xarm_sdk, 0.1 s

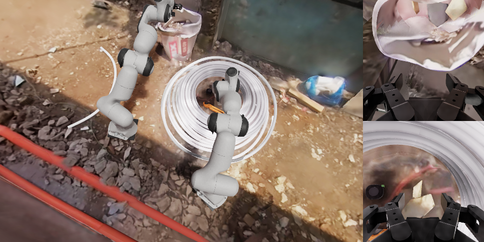R 756 -91 220, 33 -2 -94, 27 -96 12, 60. L 893 556 521, 64 13 -75, -38 91 -17, 72. Camera -160 -254 1614, 29 20 -93, 58 -81 0
right.set_servo_cartesian([756.1, -91.4, 219.8, 173.0, -18.2, 17.7])
right.set_gripper_position(602)
left.set_servo_cartesian([893.1, 555.7, 520.7, -167.1, 39.3, -149.0])
left.set_gripper_position(716)

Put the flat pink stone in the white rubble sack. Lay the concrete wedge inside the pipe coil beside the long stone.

finish()
